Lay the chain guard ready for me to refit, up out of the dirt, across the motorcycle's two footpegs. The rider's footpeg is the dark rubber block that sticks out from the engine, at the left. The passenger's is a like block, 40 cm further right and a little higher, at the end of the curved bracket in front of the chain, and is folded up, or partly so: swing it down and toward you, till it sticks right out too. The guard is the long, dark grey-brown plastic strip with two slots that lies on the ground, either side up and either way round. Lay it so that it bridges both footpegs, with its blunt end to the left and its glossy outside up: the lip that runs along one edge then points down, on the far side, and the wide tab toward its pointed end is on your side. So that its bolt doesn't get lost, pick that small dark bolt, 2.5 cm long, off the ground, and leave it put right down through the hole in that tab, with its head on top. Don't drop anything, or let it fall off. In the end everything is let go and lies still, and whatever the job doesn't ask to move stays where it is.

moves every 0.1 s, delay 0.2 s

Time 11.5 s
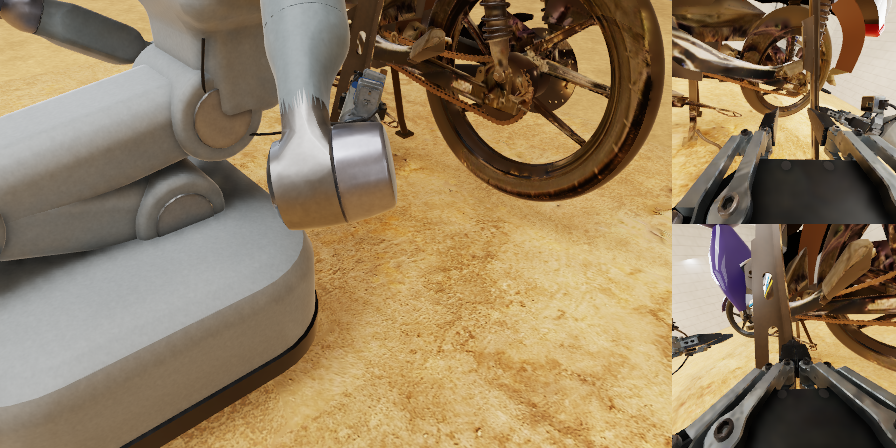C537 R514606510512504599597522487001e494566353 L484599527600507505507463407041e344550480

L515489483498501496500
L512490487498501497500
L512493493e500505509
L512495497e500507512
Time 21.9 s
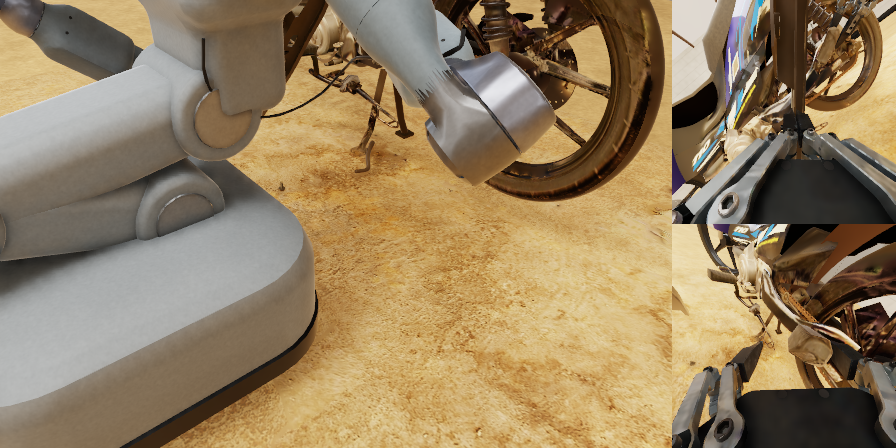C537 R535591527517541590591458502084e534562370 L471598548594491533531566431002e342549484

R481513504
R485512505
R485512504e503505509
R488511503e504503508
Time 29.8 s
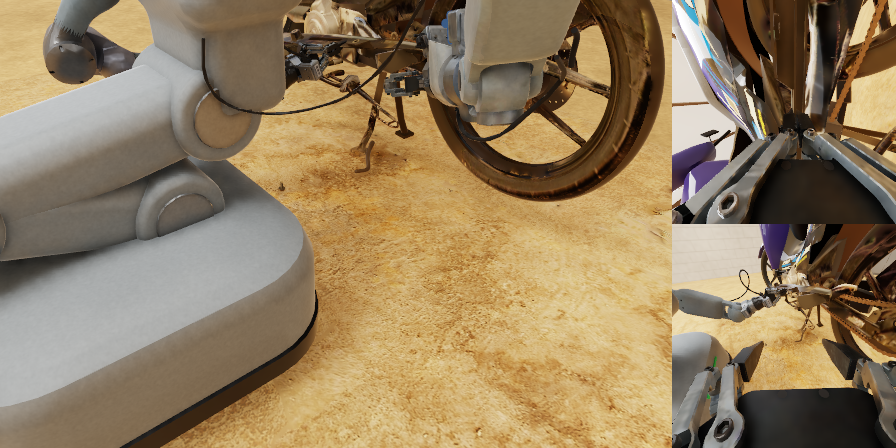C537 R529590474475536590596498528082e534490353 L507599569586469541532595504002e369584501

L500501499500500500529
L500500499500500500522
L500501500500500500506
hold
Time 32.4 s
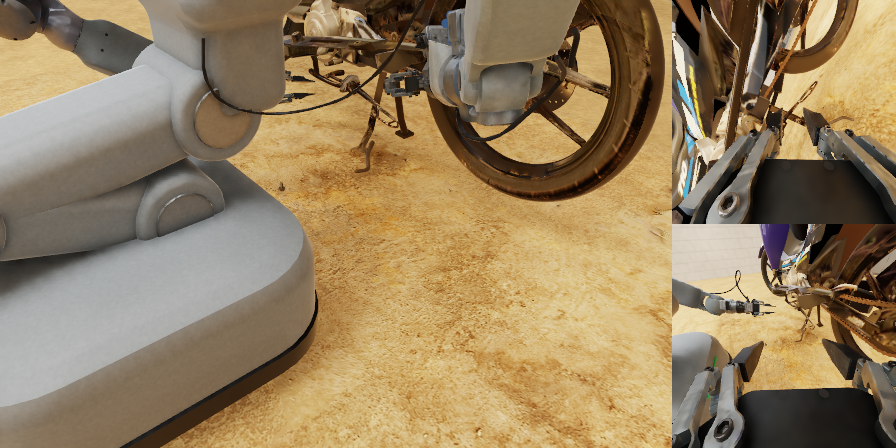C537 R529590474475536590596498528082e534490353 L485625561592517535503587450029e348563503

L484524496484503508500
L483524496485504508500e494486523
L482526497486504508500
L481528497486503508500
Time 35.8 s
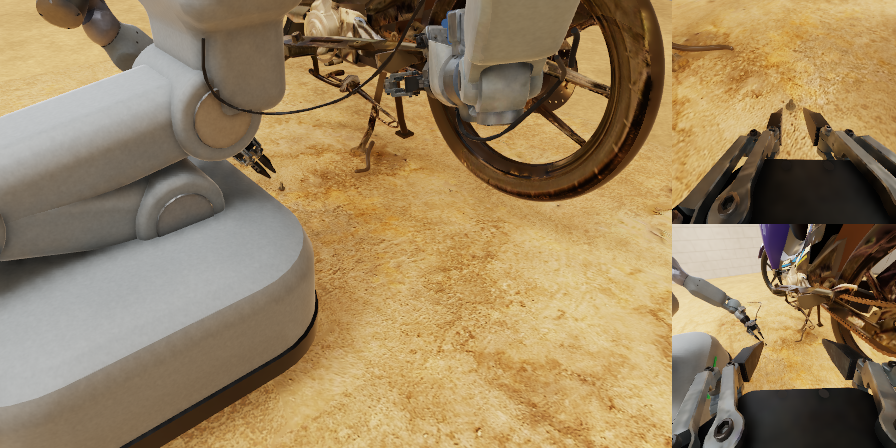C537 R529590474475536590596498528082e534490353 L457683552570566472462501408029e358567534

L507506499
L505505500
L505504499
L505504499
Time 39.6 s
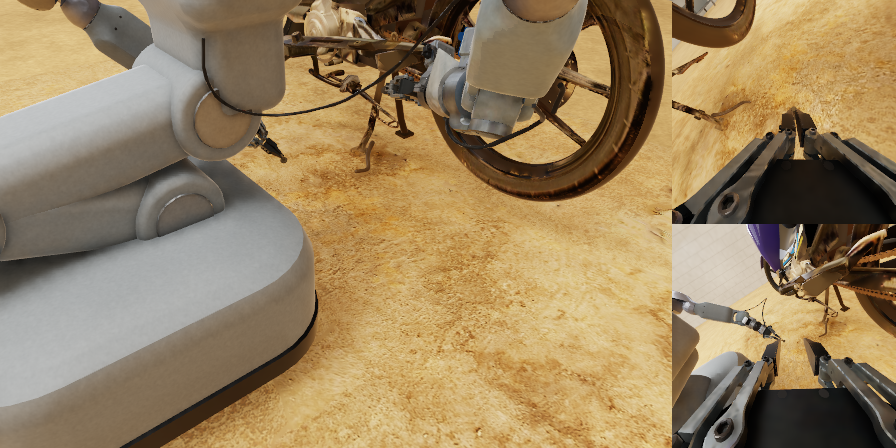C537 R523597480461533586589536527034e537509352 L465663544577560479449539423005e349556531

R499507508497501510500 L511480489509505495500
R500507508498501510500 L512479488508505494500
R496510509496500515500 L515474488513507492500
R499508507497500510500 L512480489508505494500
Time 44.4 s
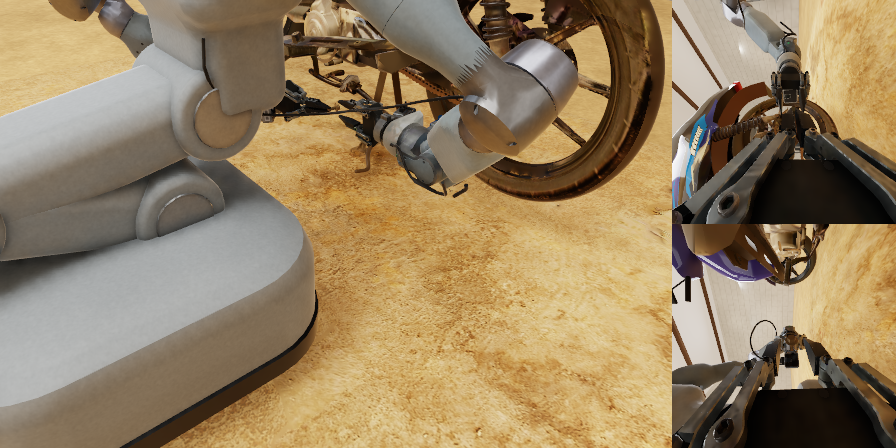C537 R499618514438502579508600504034e546561384 L495618513586496450508600504005e362565543

R497499502
Re504497503
R499500501500500500494e504497503
R499500500500500500494
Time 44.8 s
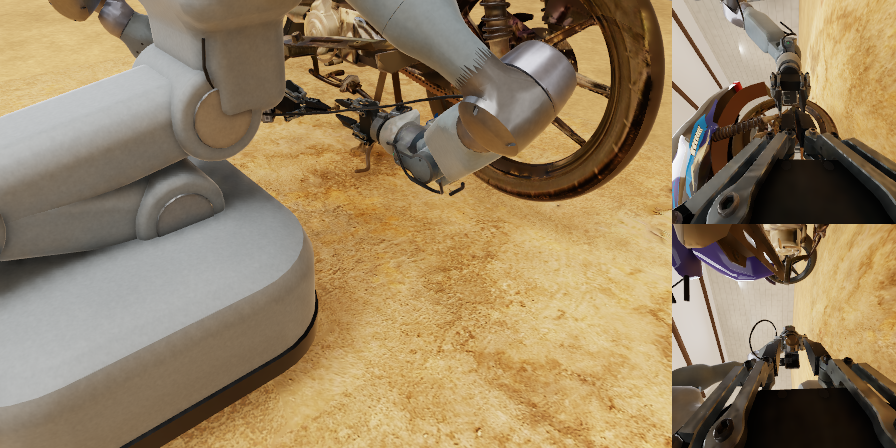C537 R497618515438502579508600504034e546561385 L495618513586496450508600504005e362565543

R499500500500500500488
R499500500500500500488
R500500500500500500488
R500500500500500500488
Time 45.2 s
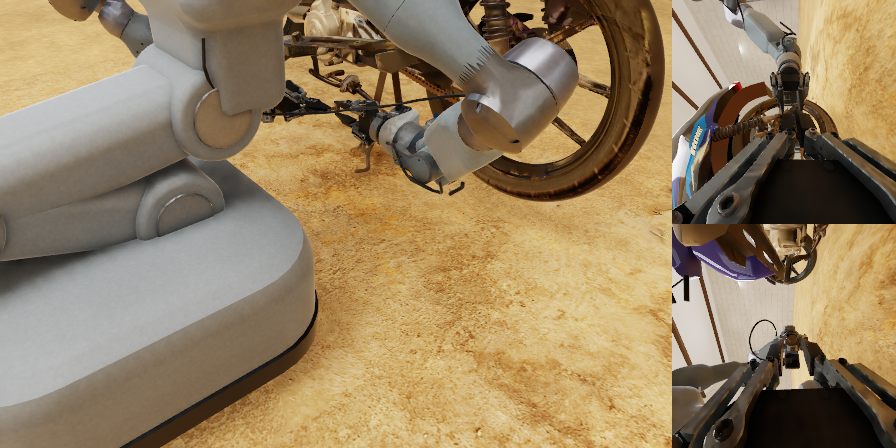C537 R497618515438502578508600504023e547561386 L495618513586496450508600504005e362565543

R500500500500500500490
R500500500500500500490
R500500500500500500494
R500500500500500500494
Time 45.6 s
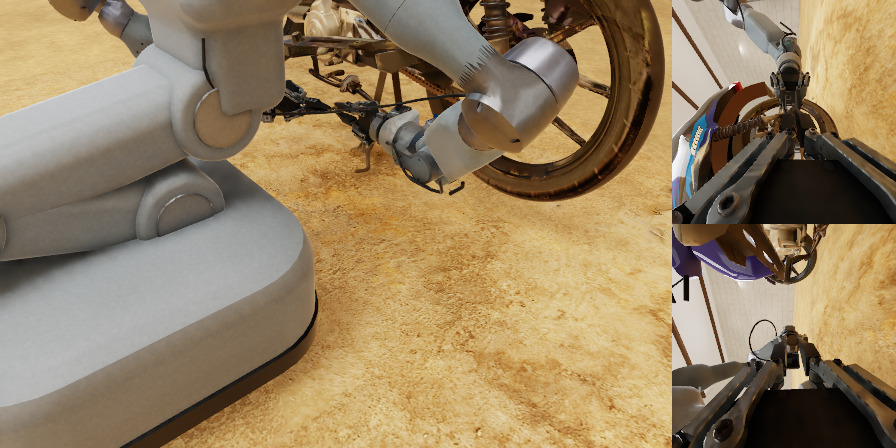C537 R497618515438502578508600504018e547560386 L495618513586495450508600504005e362565543

R500500500500500500494
R500500500500500500504
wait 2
L500500500500500500521
L500500500500500500521
L500500500500500500515
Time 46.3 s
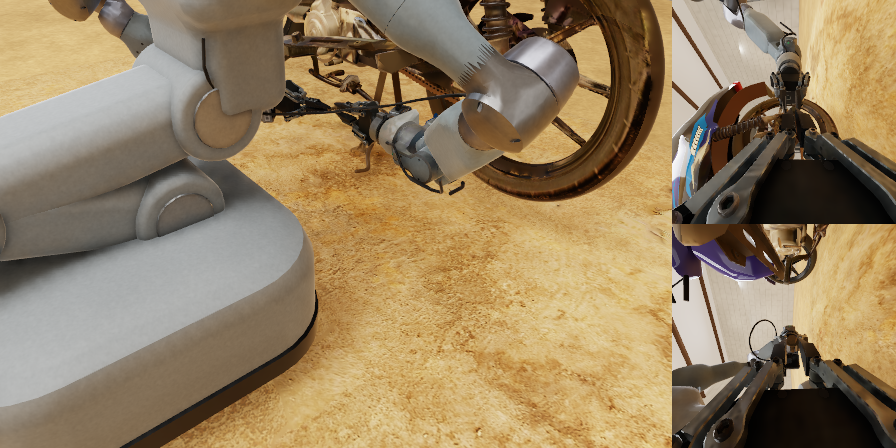C537 R497618515438502578508600504018e547560386 L495618513586495450508600504007e362565543

hold
hold
hold
hold
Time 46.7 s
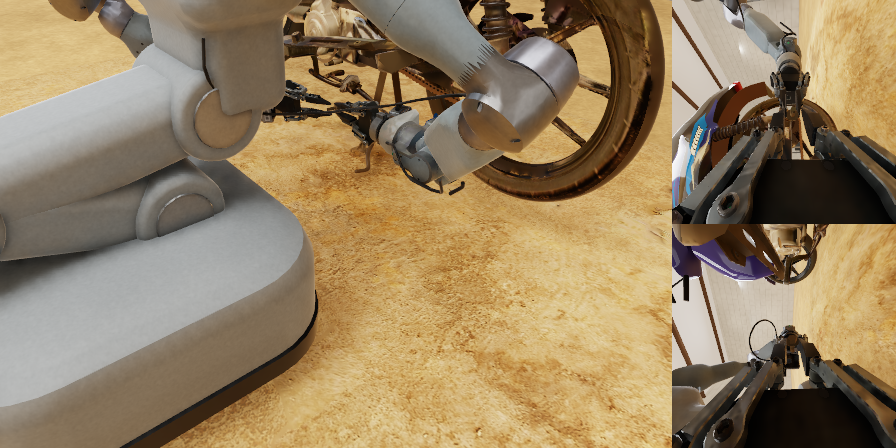C537 R497618515438502578508600504018e547560386 L495618513586495450508600504024e361564543

L488501507
L475501515
L473502518498498503500
L478499516495497504500
R499493503502500493500e507490499 L481491514490496504500
R498486505504500486500e509484495 L484487515487494506500
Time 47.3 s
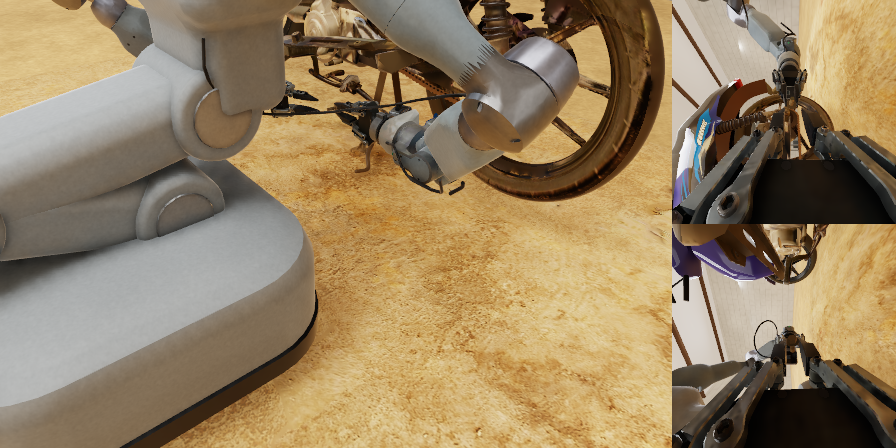C537 R497618515438502578508600504018e547560386 L487618519587496451506600502024e358558546

R496480505505499483500 L486484513485493507500e490470513
R495479505505499484500 L488482512484493508500e492467516
R496478506506499484500 L488483510484493508500
R496478507506499483500 L489482509484493507500
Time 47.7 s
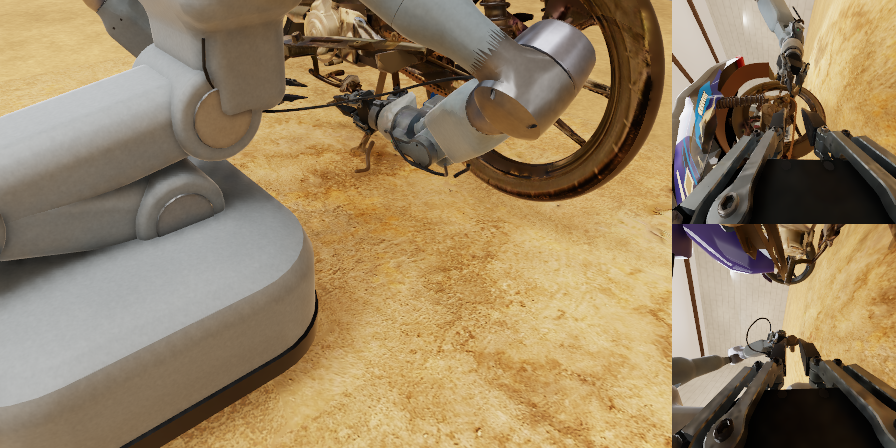C537 R497614517439510579527596509018e550555384 L481613527592496462497598482024e354548549

R496479506506499483500 L489482509484493507500
R496478506506499484500 L489482510484494507500
R496479506506499484500 L490483509484494508500e512459529
R496478507506500483500 L491482509484493508500e519456533
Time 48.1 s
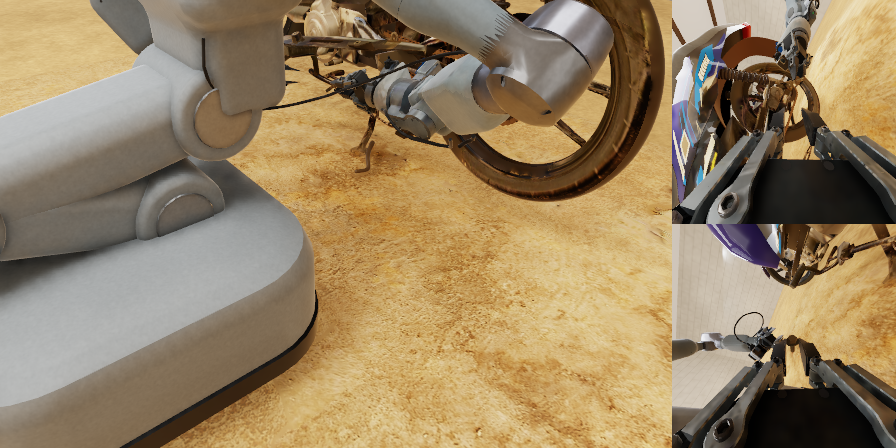C537 R496608519442518579548587515018e551550381 L477607533596498473491592462024e352536555

R496477507506500482500e499494493 L492483506483494507500
R496477507507499482500e499496494 L494485506483494507500
R497479508506499482500 L498487507483494507500
R498481508506499482500 L500489504483495506500
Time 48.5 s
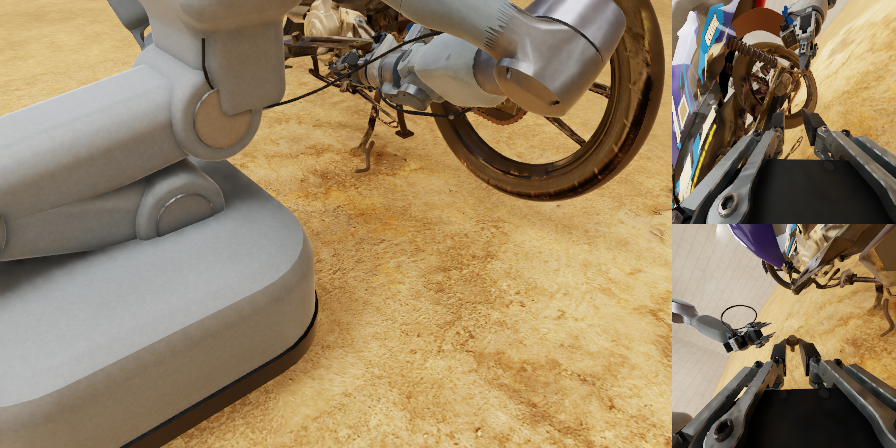C537 R495599522448527581570568522018e552546379 L474600540599505485486577438024e361517568

R498480509506499483500 L503490504482496506500
R498483509505500483500 L506491505482496506500
R499484510505499483500 L511492504482496505500e523484511
R498484510506499484500 L513494503482496505500
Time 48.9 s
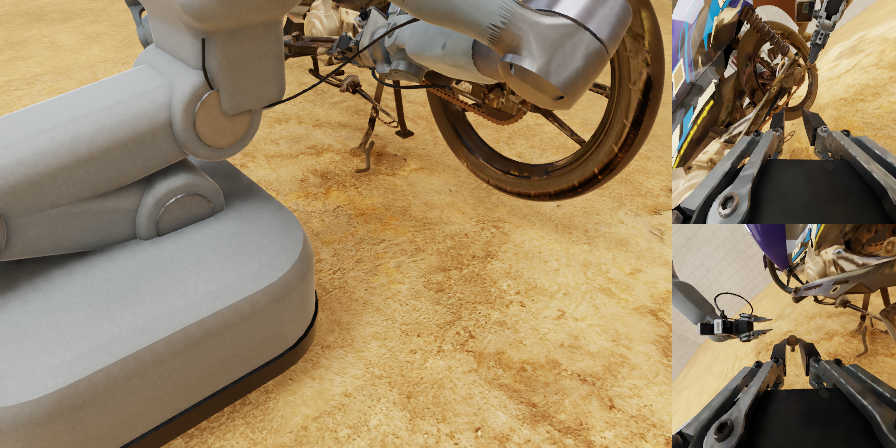C537 R496593525456534583585545527018e553545379 L474596544599512491486558420024e375506579

R501486511506500485500e501506507 L517494504482496504500
R499488511505499485500 L520495503481497504500
R501489512505499485500 L521495502481497503500
R502489512505499486500 L522494503482497503500
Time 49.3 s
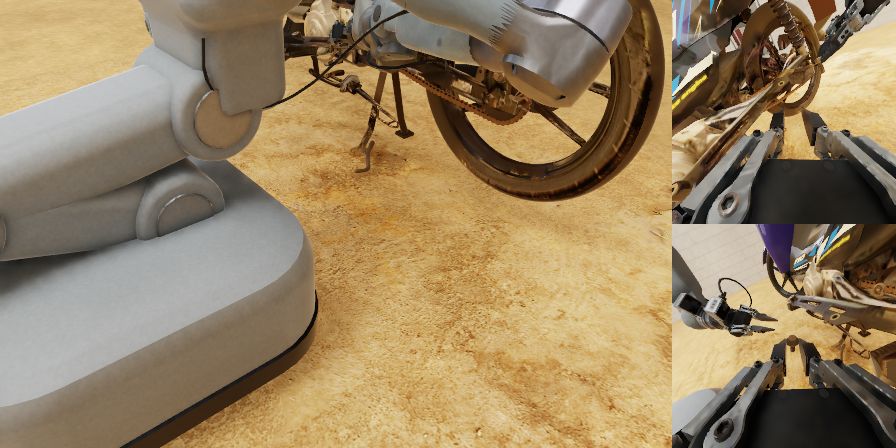C537 R496588530464537585593522530018e554545382 L480594547598518494488534407024e382500582

R503491513504500485500 L524491506482496501500
R503492514505500484500 L523492505483497502500
R502491515505499484500 L513495501490498501500
R504493515505499483500 L505496497e492503496
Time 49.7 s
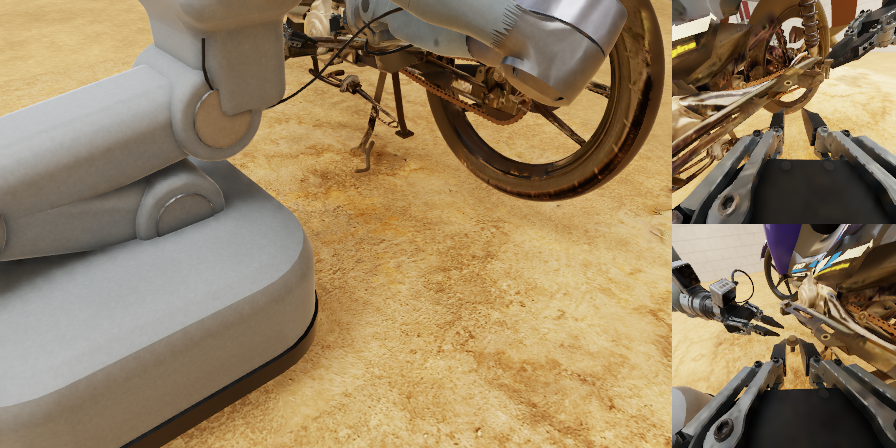C537 R498584535472539588595499531018e556547387 L488594550597523494492506401024e374501578

R506494516505500485500 L500499497e490505494
R507497516504500487500 L501498500
R511501515502500491500
R513504512501500496500
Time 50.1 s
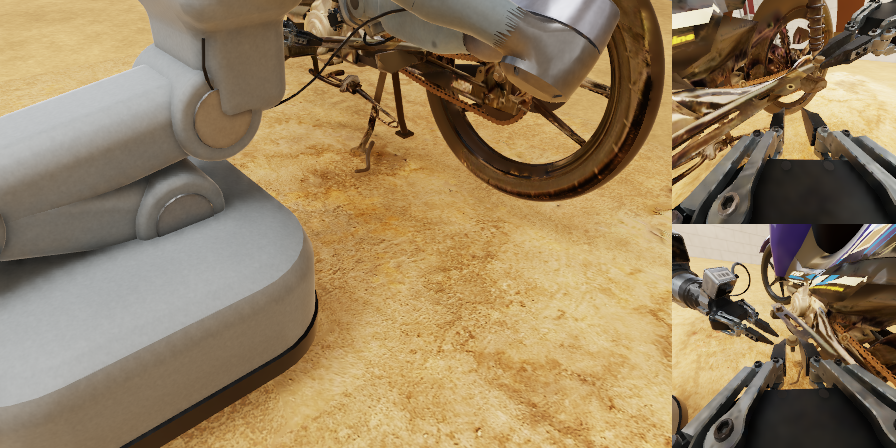C537 R500581542480538590592475531018e558549394 L490593550597523493493501400024e373502577

R511504508500500497500
R509504507
R508504506
R508504506 Le493503496
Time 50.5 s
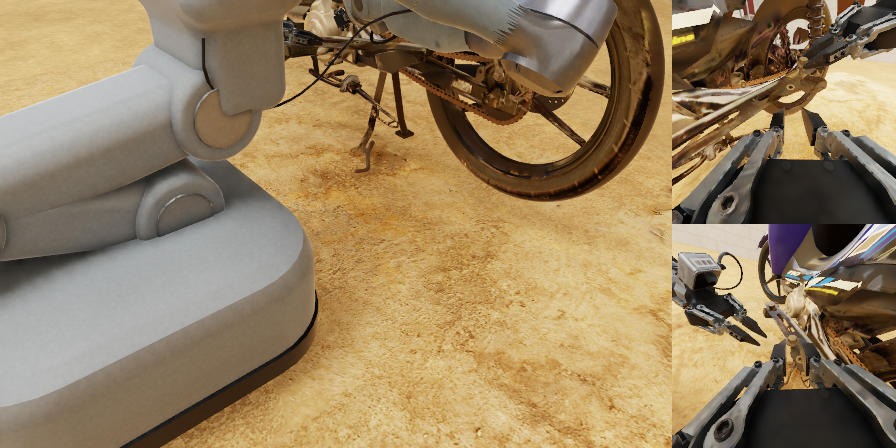C537 R504582546482538591590469531018e559549397 L491593549597523493493501400024e372502577

R507503505 Le493503496
R507502505
R507503506
R506502505e504495504
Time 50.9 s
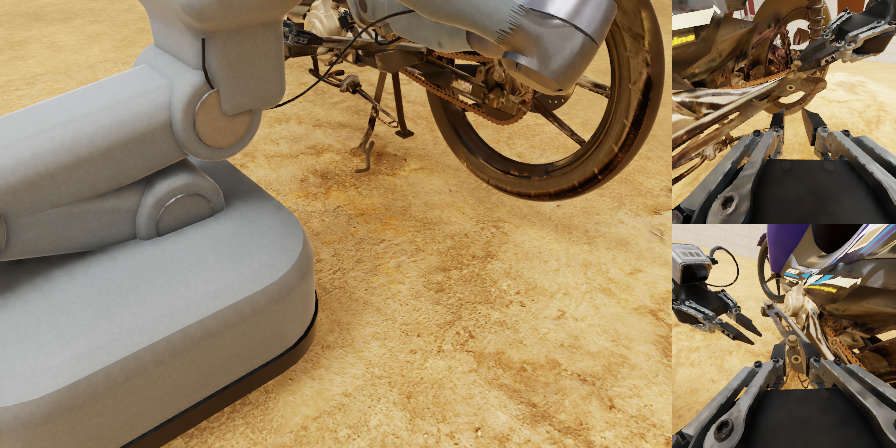C537 R507583547482538591590468531018e560548399 L491592549597522493493501400024e371503576

R504501503e503494503
R503501501
R502501500
hold
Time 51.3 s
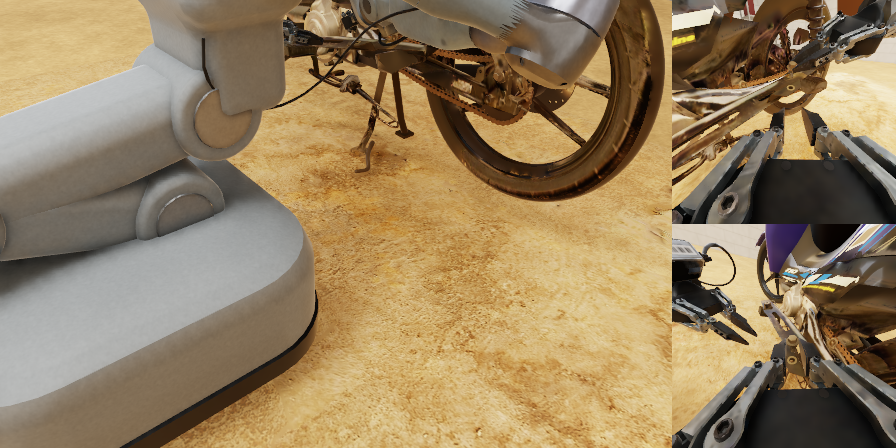C537 R508583549482538591590468531018e560547400 L491592549597523493493501400024e371503576

hold
R502504500
R502507500
R503509500
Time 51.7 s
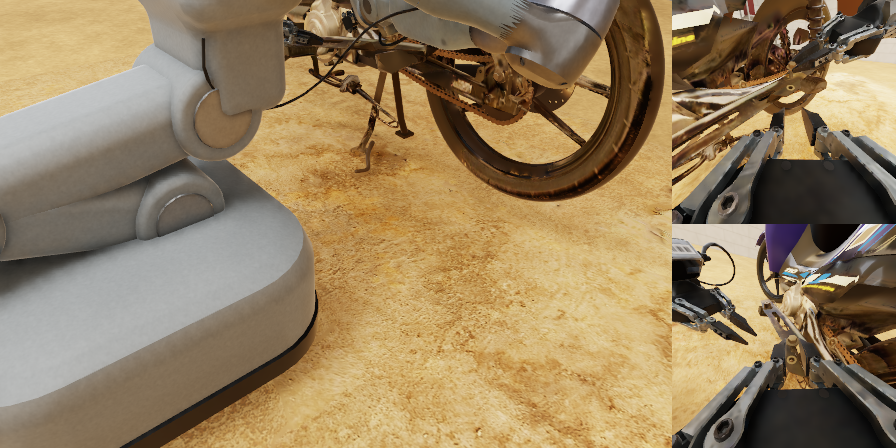C537 R508584549482538591590468531018e561547400 L491592549597523493493501400024e370503576

R502508500
R502508500
R501508499
R501507499
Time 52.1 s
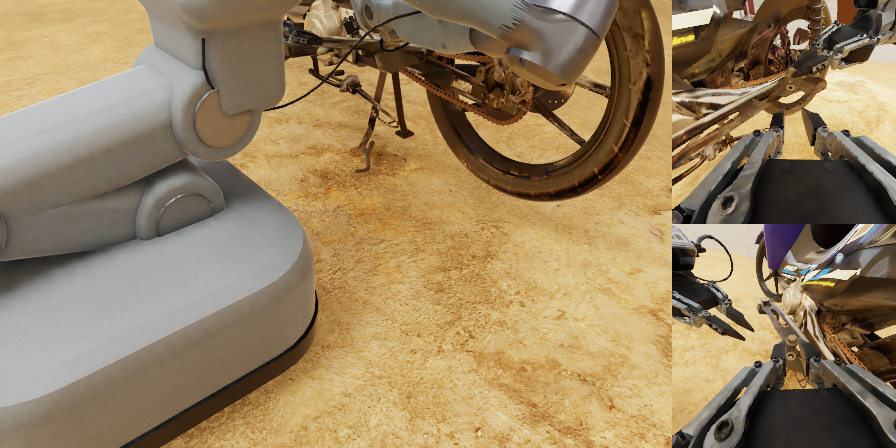C537 R509586549483538591590468530018e560548399 L491592549597523493493501400024e370503576

R500504499
hold
hold
hold
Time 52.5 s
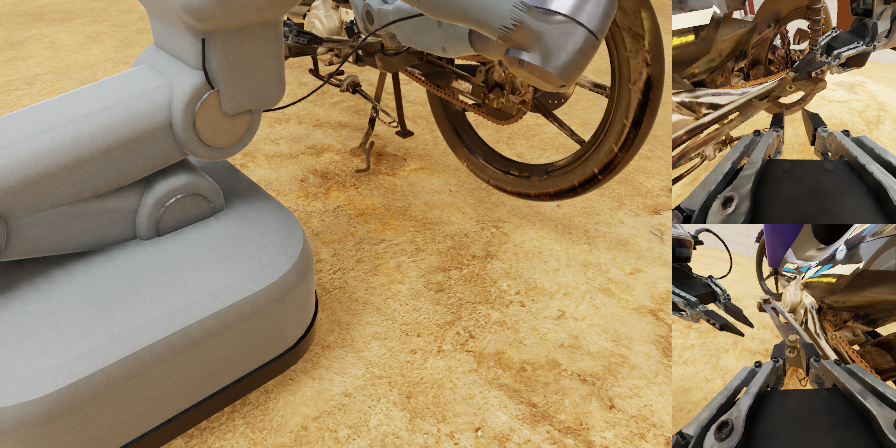C537 R510588549483538591590468530018e560548399 L491592549597523493493501400024e370503576

R499501500
R498501500
R499502500
R500504500
R501505500
R501505500
R501503501
hold
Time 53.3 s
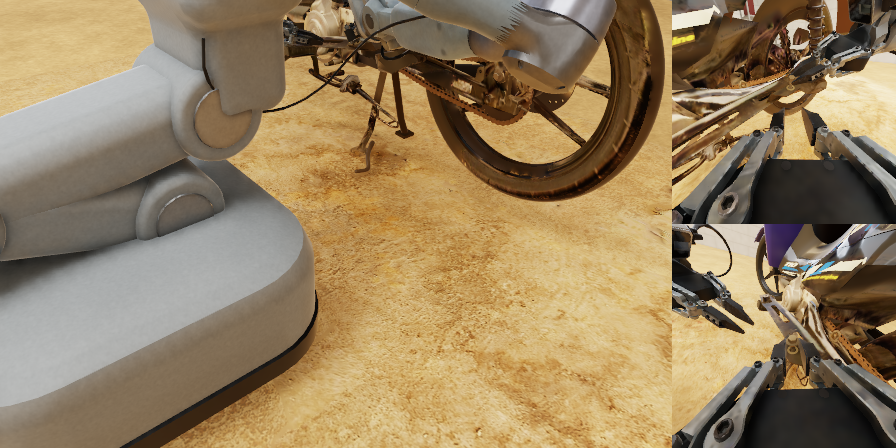C537 R510590549483538591590468530018e560548399 L491592549597523493493501400024e370503576

hold
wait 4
R500502500
R500503500
R501505500
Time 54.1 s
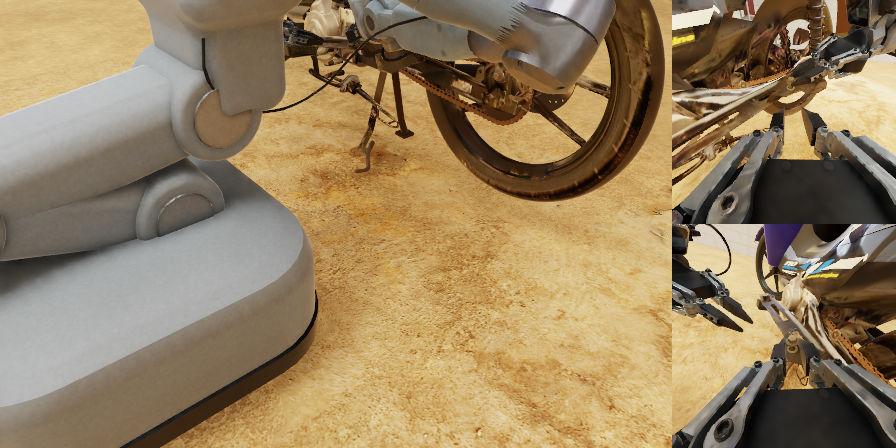C537 R510590549483538591590468530018e560549399 L491592549597523493493501400024e370503576

R501505500
R501503499
hold
R500500500500501501514
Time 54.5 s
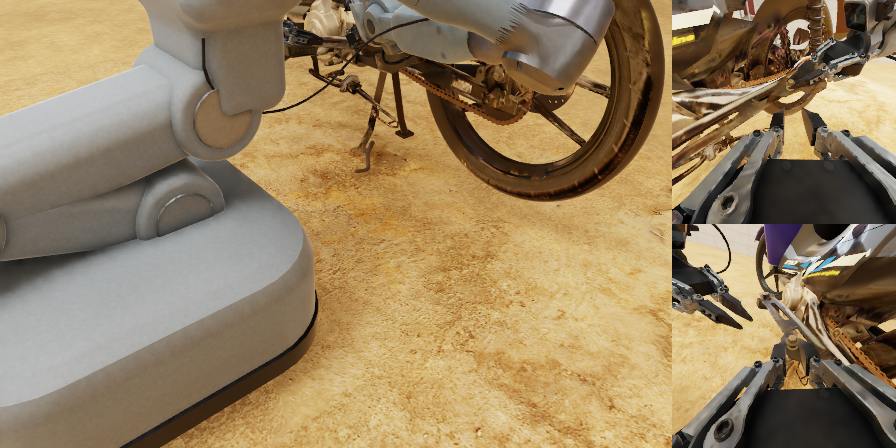C537 R510592549483538591590468530018e560549399 L491592549597523493493501400024e370503576

R500501500500501500512
R500500500500500500508
hold
hold
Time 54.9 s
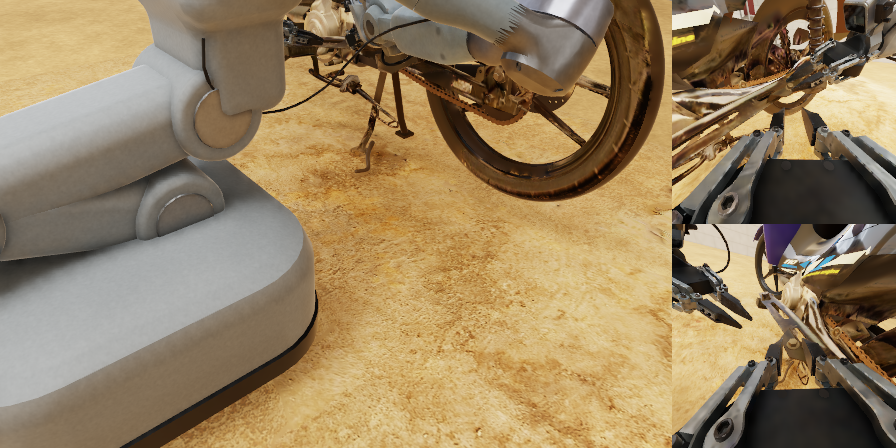C537 R510592549483538591590468530029e559549399 L491592549597523493493501400024e370503576

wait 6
R503496489
R504491479
R503489476
R500489480
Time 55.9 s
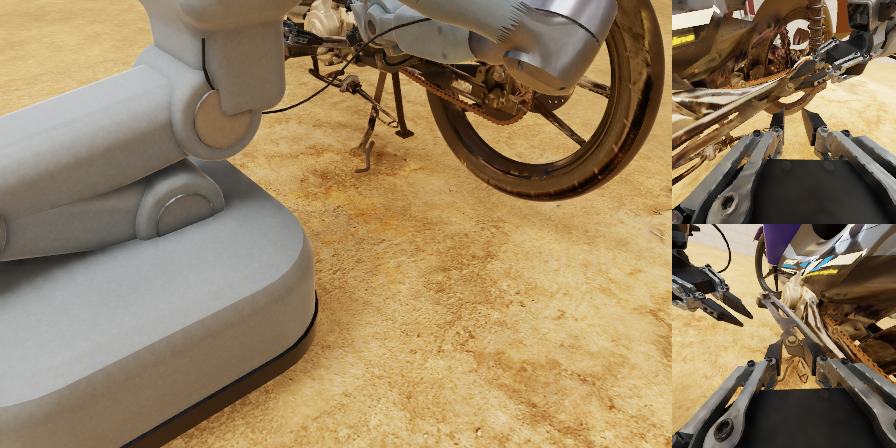C537 R512591546483538591590468530029e559547396 L491592549597523493493501400024e370503576

R501491484
R499495492
R499496493
R500495492
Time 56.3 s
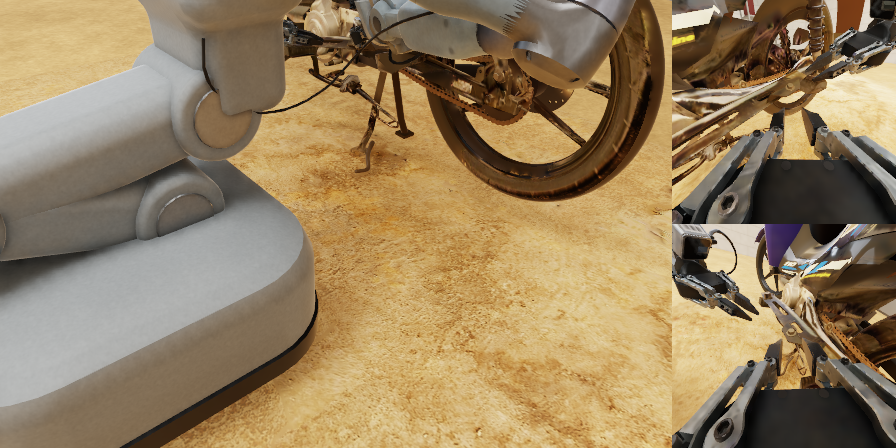C537 R513588539483538591590468530029e558542388 L491592549597523493493501400024e370503576

R500496492
R500496493
R500496493
R500496494
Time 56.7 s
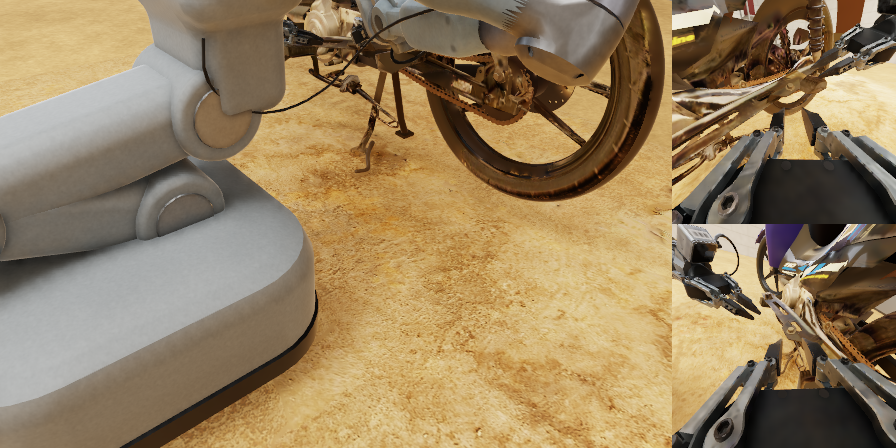C537 R513587536483538591590468530029e558540385 L491592549597523493493501400024e370503576

R500496494
R499497496
R499498499
hold
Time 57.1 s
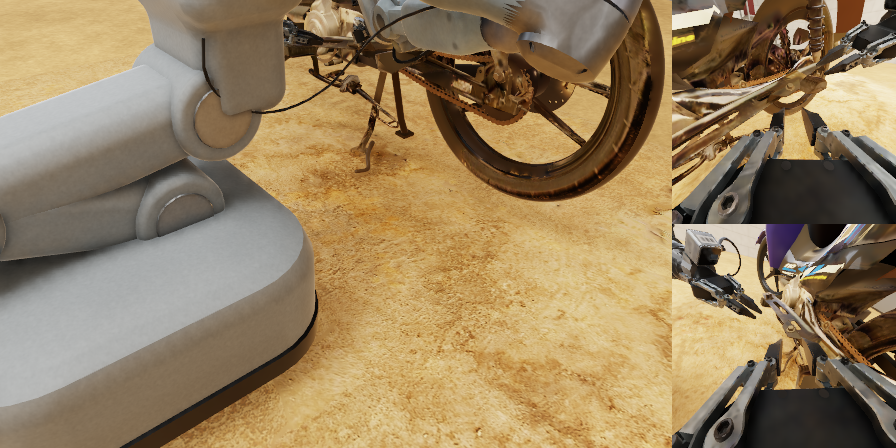C537 R514586533483538591590468530029e557539382 L491592549597523493493501400024e370503576

Re498504498
Re498504498
hold
hold
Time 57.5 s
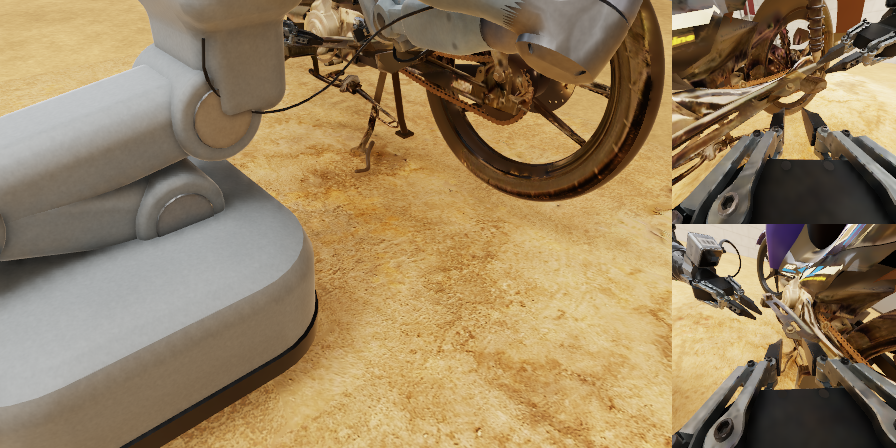C537 R514585533483538591590468530029e557539381 L491592549597523493493501400024e370503576

hold
hold
hold
hold
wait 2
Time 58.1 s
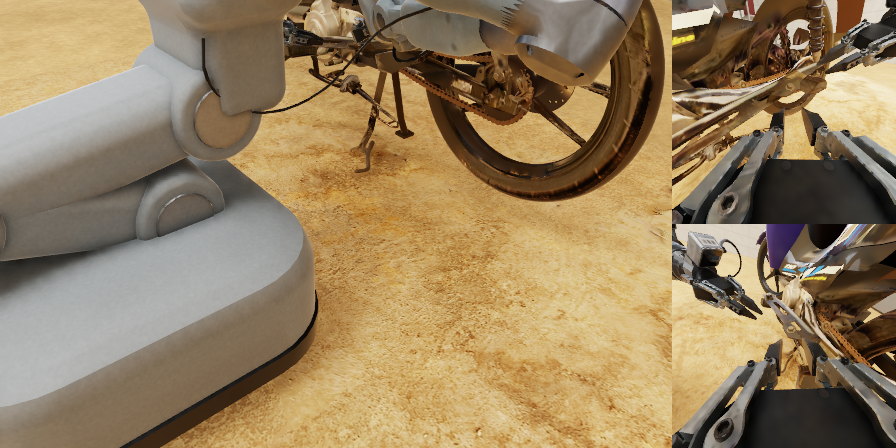C537 R513585533483538591590468530029e556539381 L491592549597523493493501400024e370503576

hold
hold
hold
hold
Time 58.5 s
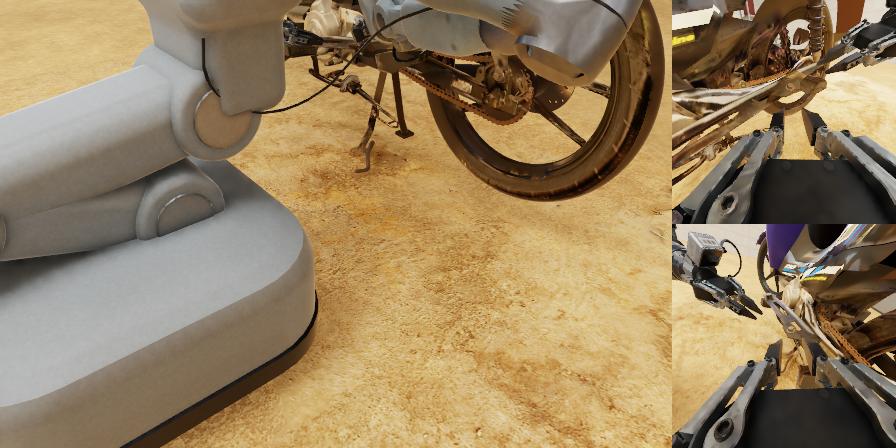C537 R513585533483538591590468530029e556539381 L491592549597523493493501400024e370503576

hold
hold
hold
hold
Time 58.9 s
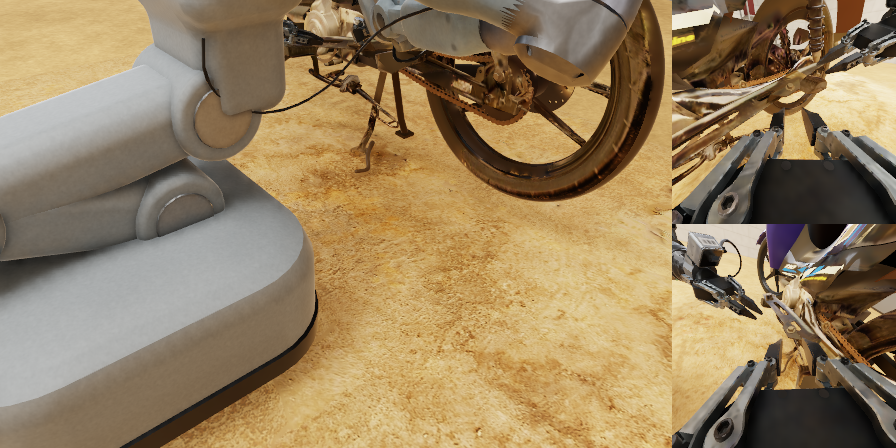C537 R513585533483538591590468530029e556539381 L491592549597523493493501400024e370503576

done
